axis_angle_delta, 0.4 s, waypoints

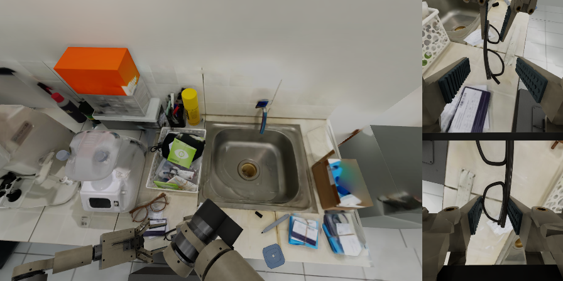R 455 -162 59, 17 4 -99, 95 26 17, 31. L 434 -75 74, 21 -76 -61, -97 -26 -1, 59. Camera 441 -234 729, 47 2 -88, 2 -100 -1

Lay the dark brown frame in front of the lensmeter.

right position: 0.0 0.0 0.0; rotation: 0.21 -0.19 0.96 0.1; gripper: 2.0
left position: 0.4 -1.8 -1.8; rotation: -0.46 0.88 0.15 0.4; gripper: 2.1
